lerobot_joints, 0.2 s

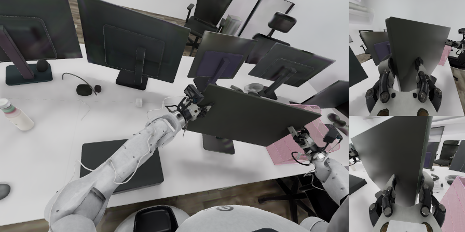R joints -144 -18 137 -72 -31 -53 -42, 394 -589 350, 89 42 17, 42 -91 -1, 58. L joints 39 -74 -34 -86 46 -9 5, 512 -133 377, 48 -85 22, -87 -49 1, 48. Camera 151 197 807, 52 -31 -80, -17 -95 26
{"right_j1.pos": -144.1, "right_j2.pos": -18.4, "right_j3.pos": 136.9, "right_j4.pos": -71.9, "right_j5.pos": -30.7, "right_j6.pos": -53.5, "right_j7.pos": -41.7, "right_grip.pos": 49, "left_j1.pos": 39.5, "left_j2.pos": -74.2, "left_j3.pos": -34.4, "left_j4.pos": -86.4, "left_j5.pos": 46.0, "left_j6.pos": -8.9, "left_j7.pos": 4.9, "left_grip.pos": 40}

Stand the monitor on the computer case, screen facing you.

{"right_j1.pos": -147.8, "right_j2.pos": -21.8, "right_j3.pos": 145.7, "right_j4.pos": -81.2, "right_j5.pos": -26.3, "right_j6.pos": -52.3, "right_j7.pos": -35.0, "right_grip.pos": 16, "left_j1.pos": 40.8, "left_j2.pos": -69.0, "left_j3.pos": -37.5, "left_j4.pos": -96.1, "left_j5.pos": 43.9, "left_j6.pos": -7.0, "left_j7.pos": 2.6, "left_grip.pos": 5}
